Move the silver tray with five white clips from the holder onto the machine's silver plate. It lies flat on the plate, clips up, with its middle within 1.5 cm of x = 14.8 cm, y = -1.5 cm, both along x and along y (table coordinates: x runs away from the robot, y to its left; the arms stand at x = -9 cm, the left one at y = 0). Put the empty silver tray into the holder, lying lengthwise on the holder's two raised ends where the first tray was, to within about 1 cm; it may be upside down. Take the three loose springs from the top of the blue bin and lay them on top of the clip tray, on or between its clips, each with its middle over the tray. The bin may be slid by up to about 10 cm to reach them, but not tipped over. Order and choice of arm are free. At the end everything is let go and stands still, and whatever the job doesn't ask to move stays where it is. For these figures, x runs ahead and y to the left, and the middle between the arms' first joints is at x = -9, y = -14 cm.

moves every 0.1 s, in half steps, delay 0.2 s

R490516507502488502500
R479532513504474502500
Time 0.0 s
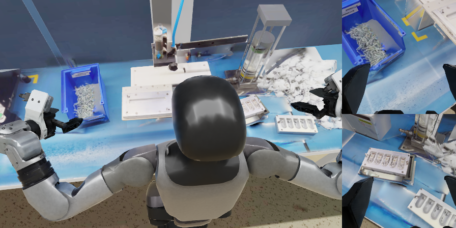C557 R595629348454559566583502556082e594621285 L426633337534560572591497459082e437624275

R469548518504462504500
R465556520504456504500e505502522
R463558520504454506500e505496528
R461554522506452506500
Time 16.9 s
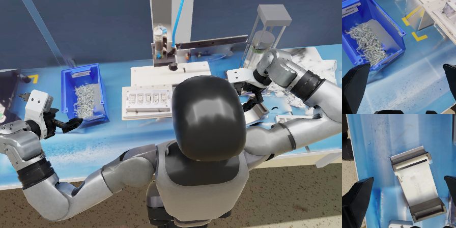C557 R555643354473596500497500600081e589600315 L425633337534560572591497459082e437624275

R556522499497500490500
R564524499497500490500
R582528498497502488500
R556520499497500490500
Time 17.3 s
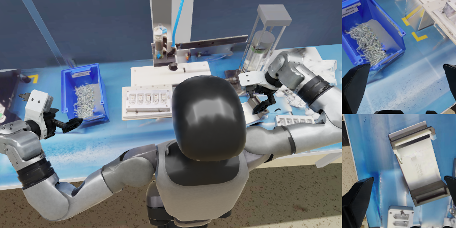C557 R566646355479598500497499600081e590600311 L425633337534560572591497459082e437624275

R558520497497502490500
R566524497495502490500
R582528496495502488500
R556520497496502492500
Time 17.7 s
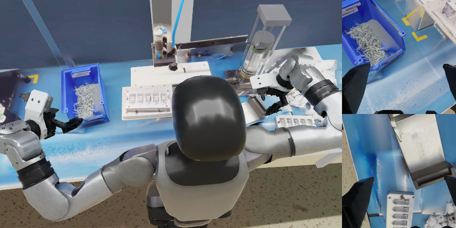C557 R579649355486599500498500600081e591601309 L425633337534560572591497459082e437624275

R556520497497502490500
R566524497497502490500
R582528496497504486500
R556522497496502492500
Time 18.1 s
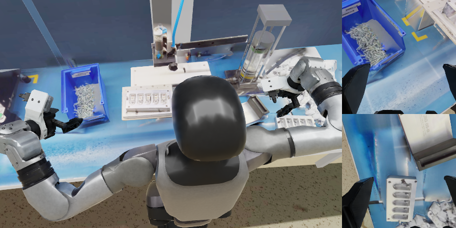C557 R589652355491600499499500600081e591602309 L425633337534560572591497459082e437624275

R556524497496502492500
R564530497497502490500
R580536496497502486500
R556526495497502490500
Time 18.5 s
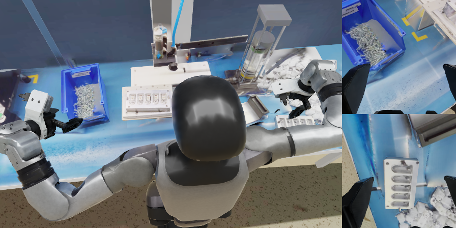C557 R600655355497600500500500600081e591603311 L425633337534560572591497459082e437624275

R546534494497502490500
R538544494497504490500
R540550494495504490500
R536542494496504492500
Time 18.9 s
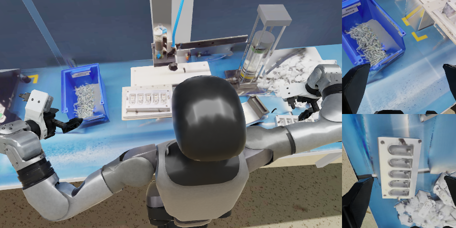C557 R609660356503600500501500600081e591605314 L425633337534560572591497459082e437624275

R530534494496502494500
R522528491496502494500
R518526491496504494500e504520502
R515524491496504494500e504518500
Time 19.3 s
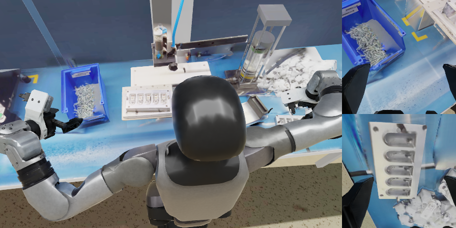C557 R613666356507600500501500600081e591607317 L425633337534560572591497459082e437624275

R512516501
R508508506
R510514497
R510518493496502498500
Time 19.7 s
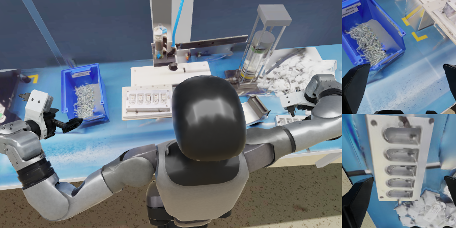C557 R615669356510600499502501600081e591610318 L425633337534560572591497459082e437624275

R510518493
R509514490
R509510488
R507508488
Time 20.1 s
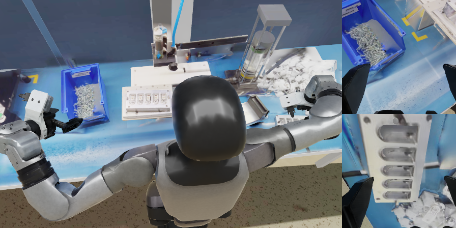C557 R616670357510599500502500600081e591611319 L425633337534560572591497459082e437624275

R507508488
R505510488
R505510488
R505506490
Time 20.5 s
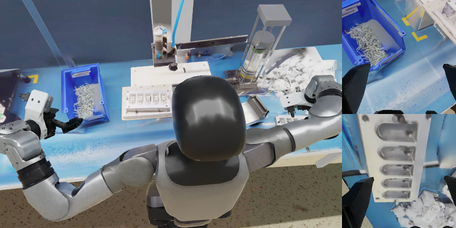C557 R616671357510599499502501600081e591611319 L425633337534560572591497459082e437624275

R502504494
hold
hold
hold
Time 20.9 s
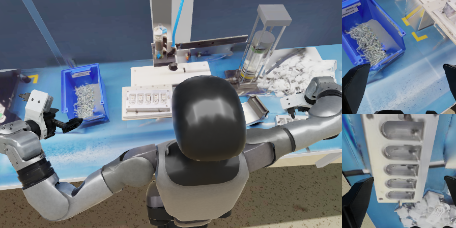C557 R616671355511599498503502600081e591611319 L425633337534560572591497459082e437624275

hold
R500512492500502498500
R501522484500506498500
R501518486
R502516494
R504516500
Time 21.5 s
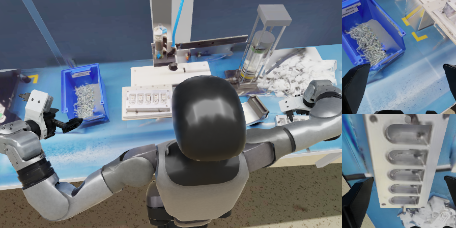C557 R616675353511599496504503600081e591612318 L425633337534560572591497459082e437624275

R504518500
R502512502
R500508502
R500510502
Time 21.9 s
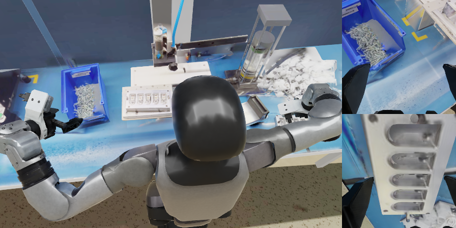C557 R617677353512599497504503600081e591613318 L425633337534560572591497459082e437624275

R500512500
R500512502
R500512502
R502508502502502500474
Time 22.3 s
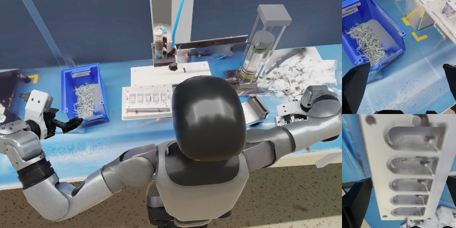C557 R616679353512599497504503600081e591614319 L425633337534560572591497459082e437624275

R502502502502502500474
R502500502502502500481
R502500500502502500481
R502500502502502500481
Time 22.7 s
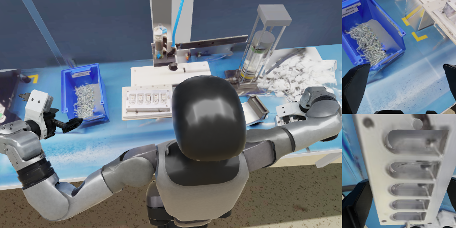C557 R616681353512599497504503600076e591614319 L425633337534560572591497459082e437624275

hold
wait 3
R500480500
R500460500
R498424500
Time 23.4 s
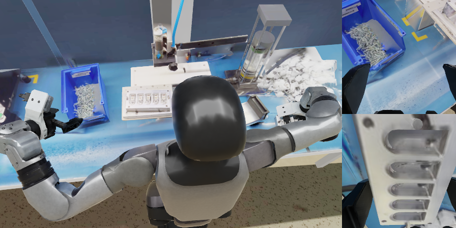C557 R617680353512599497505502600076e591613318 L425633337534560572591497459082e437624275

R502396504
R482392509504494500490
R461402510502488500490
R437438513502482498490
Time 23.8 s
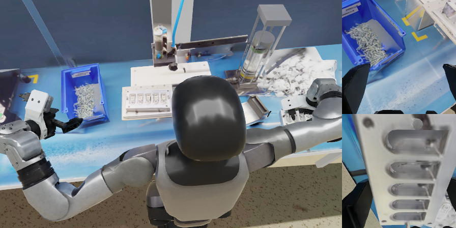C557 R616666354511599499505501600076e592608315 L425633337534560572591497459082e437624275

R425470520504478496490
R423488520506478496490
R423488524508476496490
R423484526510478495490
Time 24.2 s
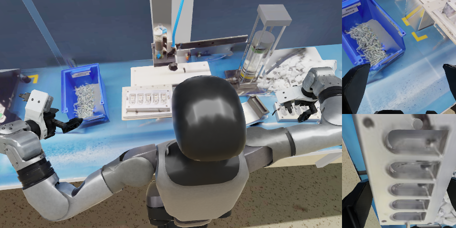C557 R604660355510599499494502600076e591604311 L425633337534560572591497459082e437624275

R424484528510478495490
R424484528510478495490
R422484528510476497490
R422484528510476497490
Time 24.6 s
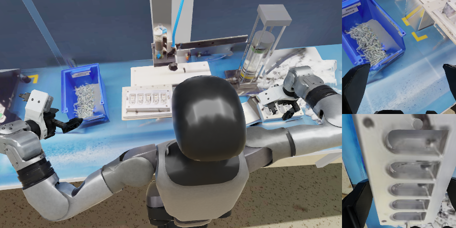C557 R591660357511599503483499599076e591603312 L425633337534560572591497459082e437624275

R428486528512480495490
R439488527514482495490
R449488523514486497490
R459486522512488497490
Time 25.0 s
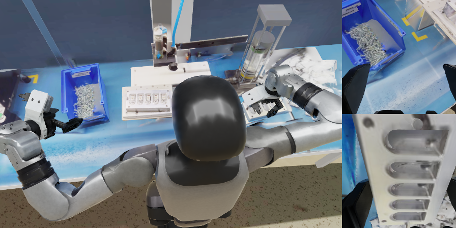C557 R577661360511599507471497596076e591604316 L425633337534560572591497459082e437624275

R465484522512488497490
R473488523512490497490e499512514
R479490521514492497490e499512510
R481488521514494497490
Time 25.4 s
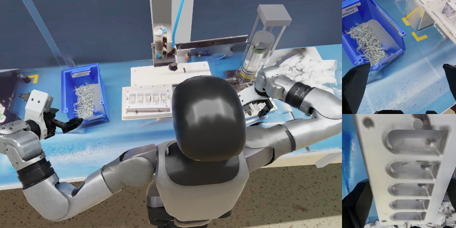C557 R572662361511599508468496594076e590606318 L425633337534560572591497459082e437624275

R483482523516494497490
R485488519514494499490
R485490519514494499490
R485490517512494499490
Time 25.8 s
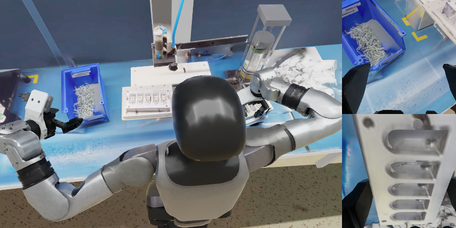C557 R570663362511599511466493594076e590607320 L425633337534560572591497459082e437624275

R487490517510494499490
R493488514510496497490
R495486514508496496490
R497484514508496498490
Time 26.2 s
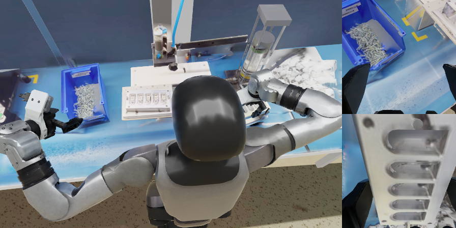C557 R568664362510599513466491594076e590608320 L425633337534560572591497459082e437624275

R497486512508496498490
R497484512508496498490
R497486512508496498490
R499488510506498498490
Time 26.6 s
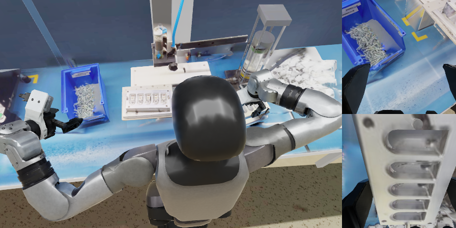C557 R568664363511598514465490593076e590608321 L425633337534560572591497459082e437624275

R500492506
R500496502
hold
hold
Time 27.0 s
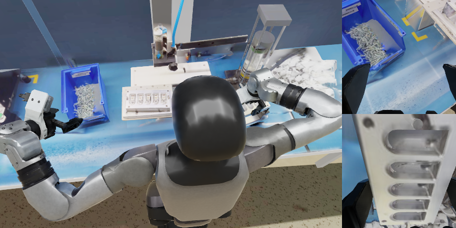C557 R568662364511598517464488593076e590608321 L425633337534560572591497459082e437624275

hold
R500512502
R500522500
R500522500
R498522492496502502490
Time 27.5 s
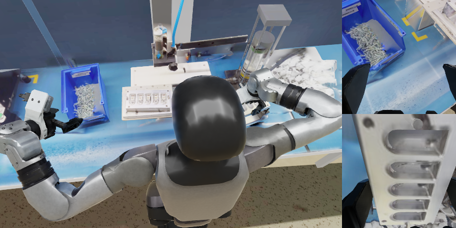C557 R568663364511598518464487592076e590608321 L425633337534560572591497459082e437624275

R494520492
R495524490492500504490
R495524490490498505490
R495522490488498505490
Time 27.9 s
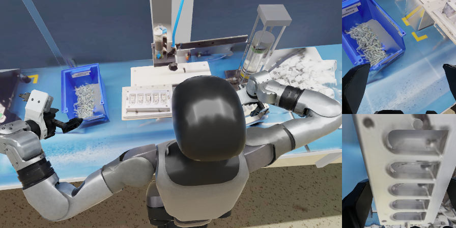C557 R567666364511598518464487593076e590609321 L425633337534560572591497459082e437624275

R496522492482500503490
R496522492476500499490
R498522494474502497490
R498514494480500497490
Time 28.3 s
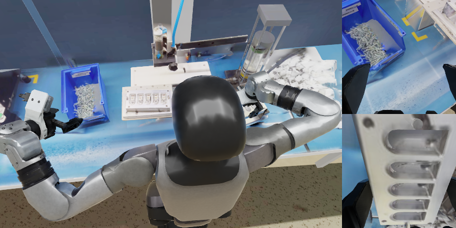C557 R567668364509599510464494593076e589610323 L425633337534560572591497459082e437624275

R500510494488500497490
R500506494494500500490
R498506494
R498506494
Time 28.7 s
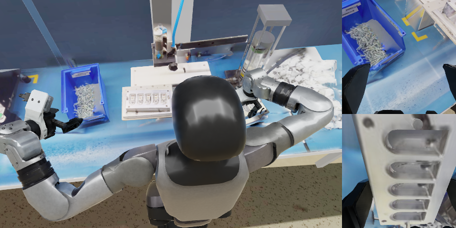C557 R567669364511599504464500593076e588612326 L425633337534560572591497459082e437624275

R498506494
R498506494
R498506494
R498504496
R498504496
R498502496
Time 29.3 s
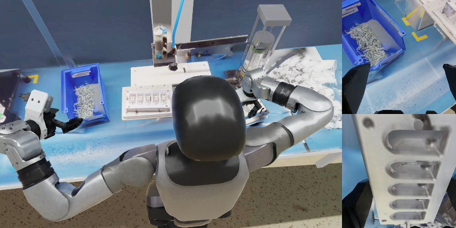C557 R567670364511599504464500593076e588612326 L425633337534560572591497459082e437624275

hold
hold
R500502498498500500514
R500502498498500500507
R500500498500500500505
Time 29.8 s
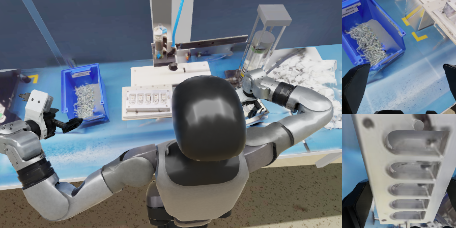C557 R567670364511599504464501593076e588612326 L425633337534560572591497459082e437624275

hold
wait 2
R502480498
R502460498
R510436493497502510500
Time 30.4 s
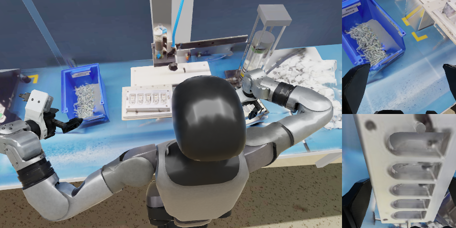C557 R567669363511599503464501593081e588611325 L425633337534560572591497459082e437624275

R519424485495504520500
R531432480492508532500
R531446478490508538500
R535454478490508542500
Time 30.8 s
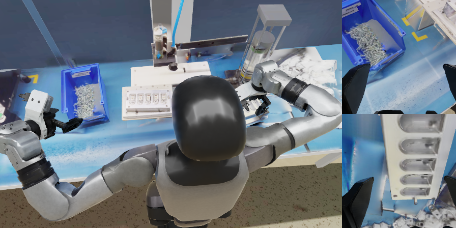C557 R572658361503600500469501595081e590607320 L425633337534560572591497459082e437624275

R537456478490508544500
R535458480492508540500
R533460482492508536500
R521476487495506524500
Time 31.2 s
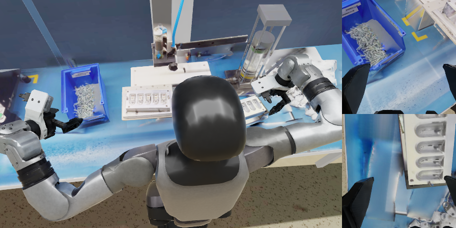C557 R579651357480598493475502597081e591604314 L425633337534560572591497459082e437624275

R513494489495504512500
R509514484490504503500
R502508492
hold
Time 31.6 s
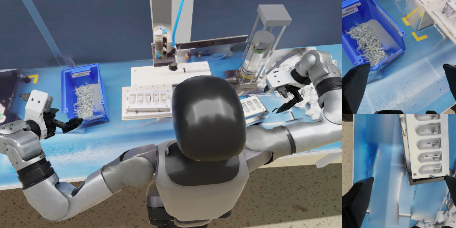C557 R582647355471595492477501597081e591602313 L425633337534560572591497459082e437624275

hold
hold
hold
hold
